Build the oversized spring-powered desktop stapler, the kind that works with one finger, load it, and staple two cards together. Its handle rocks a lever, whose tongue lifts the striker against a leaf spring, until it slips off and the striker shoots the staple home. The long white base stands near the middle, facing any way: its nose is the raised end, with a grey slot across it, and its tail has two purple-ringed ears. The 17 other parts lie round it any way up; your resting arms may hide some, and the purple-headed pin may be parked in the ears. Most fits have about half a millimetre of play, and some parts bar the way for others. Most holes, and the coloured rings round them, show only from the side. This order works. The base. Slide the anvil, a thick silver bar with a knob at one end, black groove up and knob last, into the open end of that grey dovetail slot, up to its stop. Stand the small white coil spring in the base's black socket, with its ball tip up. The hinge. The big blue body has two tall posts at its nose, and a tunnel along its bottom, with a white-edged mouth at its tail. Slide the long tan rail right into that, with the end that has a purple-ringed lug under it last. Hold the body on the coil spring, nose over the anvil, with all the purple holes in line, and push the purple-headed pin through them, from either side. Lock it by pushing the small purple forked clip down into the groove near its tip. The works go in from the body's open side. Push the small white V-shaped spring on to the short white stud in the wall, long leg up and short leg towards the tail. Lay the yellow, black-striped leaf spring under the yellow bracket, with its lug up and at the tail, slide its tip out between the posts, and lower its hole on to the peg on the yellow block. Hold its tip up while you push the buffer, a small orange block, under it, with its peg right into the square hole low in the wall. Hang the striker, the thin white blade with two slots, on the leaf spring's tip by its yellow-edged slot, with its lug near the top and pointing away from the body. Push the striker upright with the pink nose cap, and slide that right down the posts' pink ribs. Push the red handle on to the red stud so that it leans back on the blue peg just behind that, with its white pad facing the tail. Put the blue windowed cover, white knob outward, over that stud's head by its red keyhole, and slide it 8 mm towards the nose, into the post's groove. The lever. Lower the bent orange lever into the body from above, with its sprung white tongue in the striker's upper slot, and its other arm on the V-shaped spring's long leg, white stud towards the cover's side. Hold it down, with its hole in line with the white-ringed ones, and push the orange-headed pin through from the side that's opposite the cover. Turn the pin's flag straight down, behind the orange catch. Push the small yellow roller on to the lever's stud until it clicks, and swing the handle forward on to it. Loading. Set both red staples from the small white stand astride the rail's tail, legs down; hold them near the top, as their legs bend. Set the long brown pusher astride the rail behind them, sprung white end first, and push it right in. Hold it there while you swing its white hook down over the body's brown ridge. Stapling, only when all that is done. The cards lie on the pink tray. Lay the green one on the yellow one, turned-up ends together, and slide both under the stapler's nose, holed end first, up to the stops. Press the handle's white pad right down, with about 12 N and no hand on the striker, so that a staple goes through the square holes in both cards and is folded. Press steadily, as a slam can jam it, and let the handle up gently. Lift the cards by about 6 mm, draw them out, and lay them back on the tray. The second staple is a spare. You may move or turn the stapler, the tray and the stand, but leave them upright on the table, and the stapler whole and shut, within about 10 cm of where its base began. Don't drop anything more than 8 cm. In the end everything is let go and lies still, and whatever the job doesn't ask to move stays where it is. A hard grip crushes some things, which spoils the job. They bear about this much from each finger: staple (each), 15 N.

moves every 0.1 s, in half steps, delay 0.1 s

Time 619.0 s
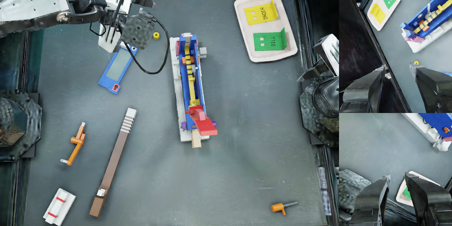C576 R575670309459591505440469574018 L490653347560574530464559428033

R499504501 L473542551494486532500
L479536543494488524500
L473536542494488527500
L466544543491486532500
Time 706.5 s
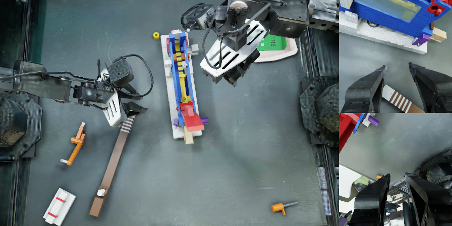C576 R540659302519596478569503573018 L479702306573568506537468413030

R534462475491454505500 L470514436480476529500
R531466472491454505500 L467510439487476528500
R531470472491454505500 L462508440488478529500
R530472471491452505500 L455506441490476531500
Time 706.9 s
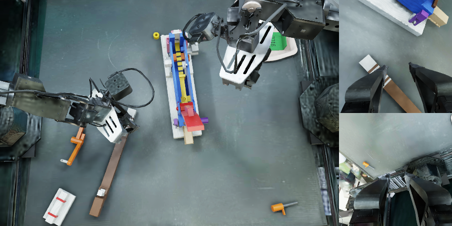C576 R546654300524595479547508588018 L471705293559580507557465425030

R529474469490452506500 L451504442490472531500
R518482478493468504500 L470500463496482520500
R518484478493470504500 L465498464498482518500
R520486477491464502500 L457496464497476521500
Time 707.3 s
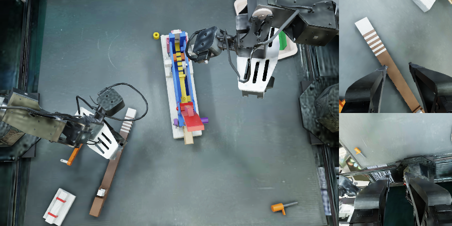C576 R550652298527594480526513596018 L462705285546588510571471436030

R515488478493472504500 L465498467499482517500
R517488474491470502500 L461494468502482517500
R520490474490464504500 L451492469503474521500
R518492476491470502500 L458494473505482517500
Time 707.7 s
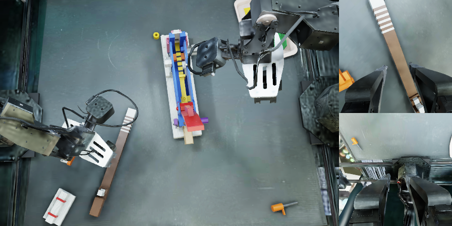C576 R553650296529594482507517598018 L453704278533593515583479449030

R518494476491468502500 L453490472506482516500
R523496474490464501500 L445488474507474517500
R520494477492470500500 L454490479508480515500
R520498474492468500500 L447488483512480516500
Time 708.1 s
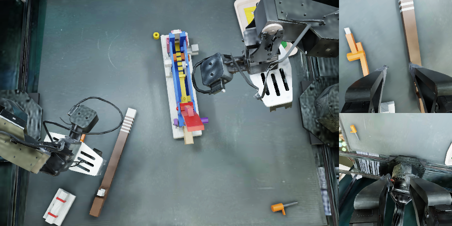C576 R556649293531594483490521597018 L443703272521595521591489459030

R519500473489462499500 L440486484515472516500
R516498475490470501500 L452488489513480512500
R517500474489468499500 L459498493514484509500
R521500473487462501500 L460506503516482509500
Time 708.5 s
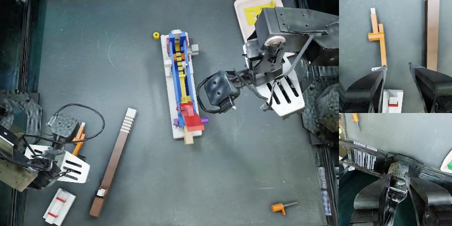C576 R557650291533593485472525593018 L434701269512595529596497472030

R522504464486456499500 L471506504512488508500
R522504462486454499500 L486508505509496508500
R521506463485454498500 L497506505507498505500
R519508464485454498500 L498506507507498505500
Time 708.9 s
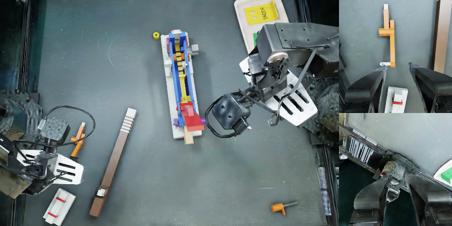C576 R560650287537592487449531580018 L430700269508594532597499477030

R519512464485454498500 L500506506505498503500
R518512463482454498500 L500506506505500503500
R515514463482454498500 L501504504
R514518461483454496500
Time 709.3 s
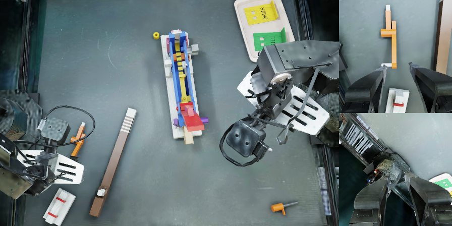C576 R561652283539591489430537561018 L430701269507594534597501477030

R514520461483454496500
R515520460482454495500
R512522460482454495500
R512524460481454493500
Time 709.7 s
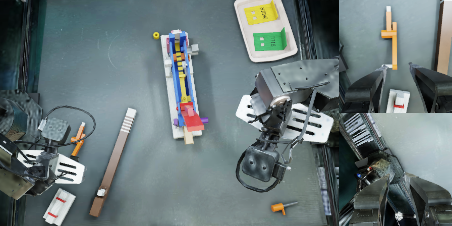C576 R562655279542590492417542536018 L430701269507594535597502477030

R512526460481456493500
R511528458482456495500
R511528458482456495500
R511530458482454492500
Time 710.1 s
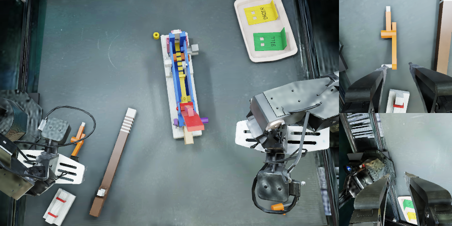C576 R561660273545589495411545509018 L430701269507594535597501477030

R511530458482456492500
R511530458481456490500
R511532458479456492500
R509532459479456492500
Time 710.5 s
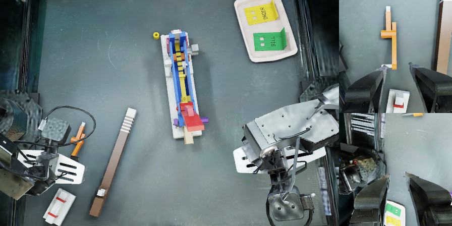C576 R561665267548588498414547480018 L430701269507594535597501477030

R509534459479456492500
R509534459479456492500
R510536457479456492500
R508538458479458492500
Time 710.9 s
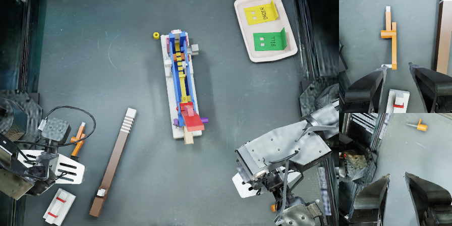C576 R560671261551586501424545453018 L430701269507594535597501477030

R508538458479458492500
R507536459478458490500
R505538458476458492500
R504538456476458492500
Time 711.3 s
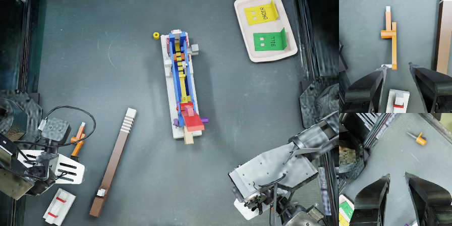C576 R559679255554584504441541431018 L430701269507594535597501477030

R502540458476458492500
R505540458476458492500
R507542459476460492500
R507544459478460490500
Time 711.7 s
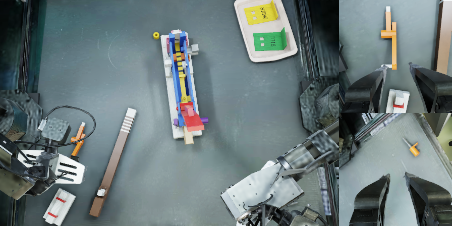C576 R558687249556582507462533414018 L430701269507594535597501477030

R507548459477460489500
R506548462477460489500
R509552465477460489500
R509554468477460489500
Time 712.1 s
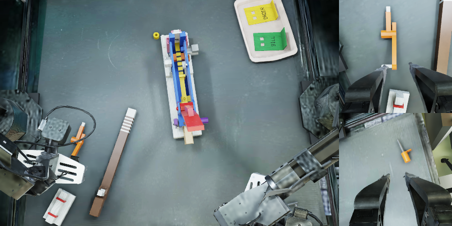C576 R558697242559580510486522404018 L430701269507594535597501477030

R512552471478464490500
R513546478481470490500
R512538484485476492500
R511524488489482494500
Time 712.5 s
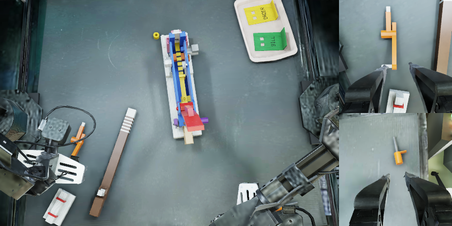C576 R558706238561578512506511401018 L430701269507594535597501477030

R512518489493486495500
R512516492493488495500
R513516494493488495500
R513514494496490496500
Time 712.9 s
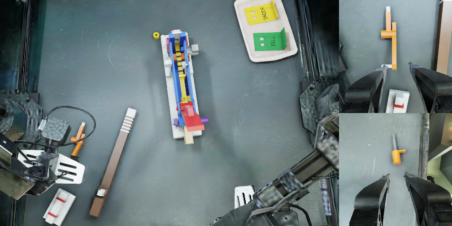C576 R559710237561578513513506401018 L430701269507594535597501477030

R516512497496490496500
R516514497496490496500
R516512497496490496500
R516510499498494494500
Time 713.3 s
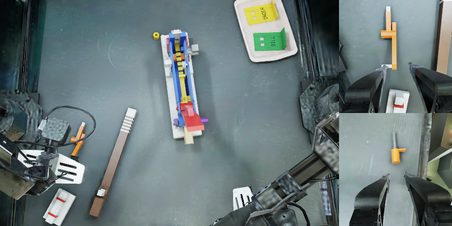C576 R559713236561578513517504402018 L430701269507594535597501477030

R516502499500496494500
R513500499
R513498499
R513496499
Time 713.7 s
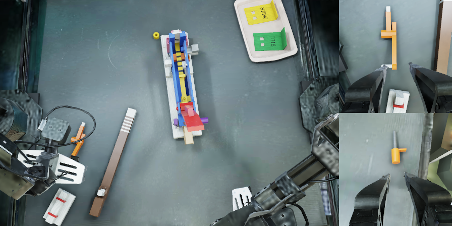C576 R559714236562577514518503402018 L430701269507594535597501477030

R513496499
R511496498
R509498498
R504498499
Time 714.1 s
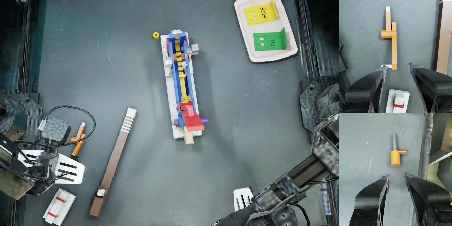C576 R561713236563576515519503402018 L430701269507594535597501477030

hold
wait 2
R507510505490500501500 L495516510500506497500
R517522507483500502500 L490530519499510493500
R510516505486502502500 L488526519500508494500
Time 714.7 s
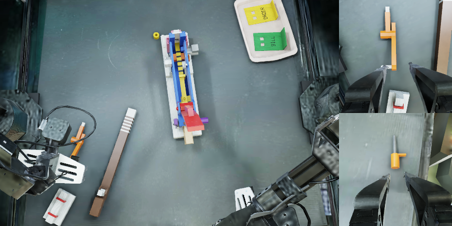C576 R563716236564576513520499402018 L430703271509594534597500475030

R508512503493502504500 L492524515
R510512505 L496528514
R512516505 L499530514
R510512502 L496528514
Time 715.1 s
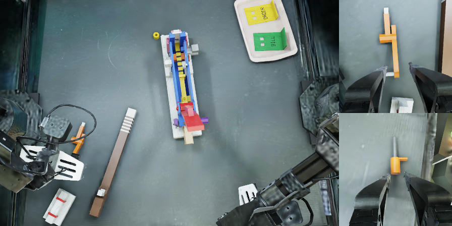C576 R566719237563577510520497402018 L430707272512594533596497473030

R507508502 L495522512
R507506499 L495520512
R507506499 L495520512
R510508499 L494522514
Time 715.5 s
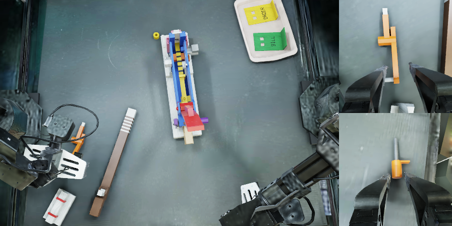C576 R568722238563577510519497402018 L430710273512594533596497473030

R508508500 L494522514
R504504499 L494518511
L494512511
R499496499 L492508509
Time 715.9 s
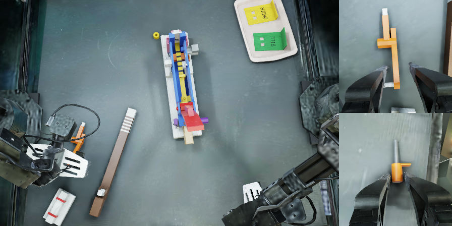C576 R569723238563577510519497402019 L431712274512594533596497473030

L492506509
L492506509
R499498499 L492504509
L493504507
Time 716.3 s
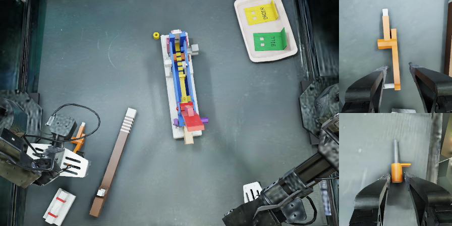C576 R569723238563577509519496402019 L430713274512594533596498473030

L497502503
hold
hold
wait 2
R500500500500500500482 L499500501500500500470
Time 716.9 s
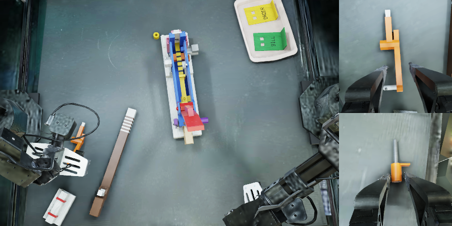C576 R569723238562578509520496402019 L430713275511593534596498473030

R500500500500500500482 L499500501500500500469
R500500500500500500486 L500500500500500500483
R499500499500500500486 L500500500500500500492
R500500500500500500486 L500500500500500500493
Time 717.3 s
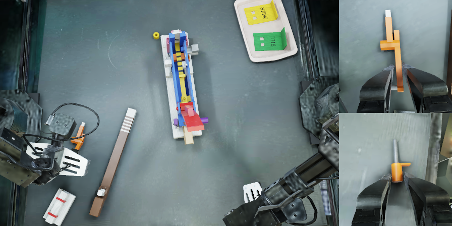C576 R569723238562578509520496402015 L430713275511593534596498473008

L499500501500500500493
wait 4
R497476500
R496454498
R494434500500510500490
R493426501501518501490
R491438511501532501490
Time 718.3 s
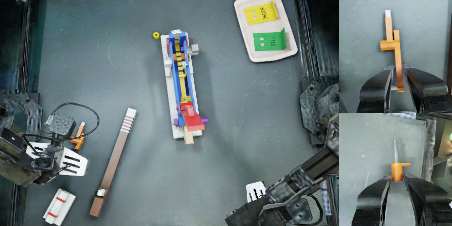C576 R570714238563577508517496402015 L429713275511593534596498473008

R486454520503542500490
R487470533504548499490 L501476499
R485476537504548499490 L501454499
R488482538504544499490 L508432500
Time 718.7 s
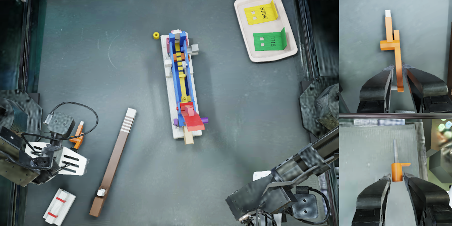C576 R568707242562578493492498400015 L428710276510593535596499474008

R488486535504540499490 L520418501497496497493
R490490531503534497490 L521422503497494497493
R490492531503532497490 L535430512497492497493
R488494532503534497490 L551438521499492499493
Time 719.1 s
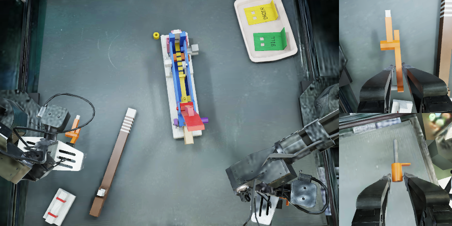C576 R567704248560578482473499404015 L431698277509593535597499476008

R490494533504534496490 L562440528497492497493
R493496522503524497490 L547458517497494497493
R493498522503522497490 L549464518497494497493
R491496526502526496490 L558462523499496499493
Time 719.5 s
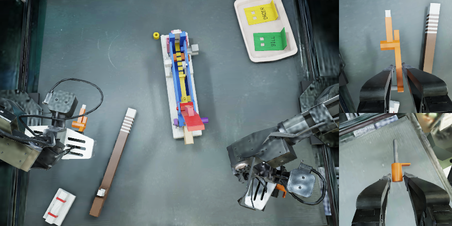C576 R566703253557578475459501409015 L438691282508594534598498481008

R490496533503532495490 L570456531499492499493
R489498526502524496490 L553470520
R490500525502524496490 L553470520499496499493
R493500528503528495490 L562466525499496499493
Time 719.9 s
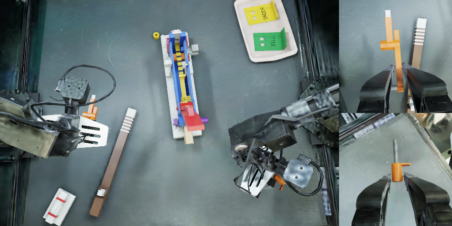C576 R565701258555577468447502415015 L447686287507594534599498486008

R490496533503532495490 L573460534497494497493
R491498526502524496490 L554472524499496496493
R490500525502524496490 L557470522499496496493
R491500529503528495490 L565468525500496497493
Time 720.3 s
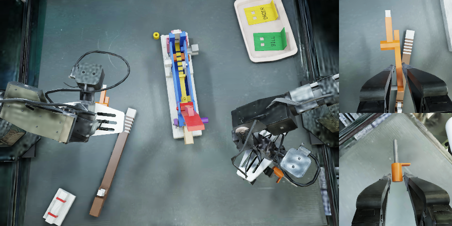C576 R564700262550577461436503423015 L455681292506594534599498490008

R488498535502532493490 L576462537499494496493
R491500526502524496490 L555472526
R491502526502524493490 L557472527497496497493
R491500529502528493490 L565468528497496497493
